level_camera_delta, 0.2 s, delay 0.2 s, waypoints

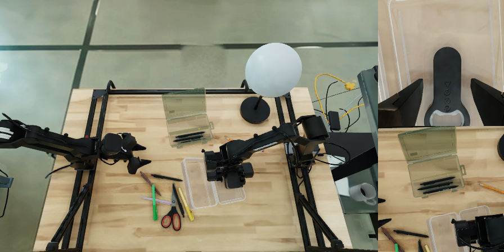R 166 989 224, 3 97 -24, -100 1 -9, 45. L -187 959 322, 81 57 12, -39 38 84, 80. Camera 1005, 0 90 43, 100 0 0

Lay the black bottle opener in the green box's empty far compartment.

R500501500500500500455 L500500500
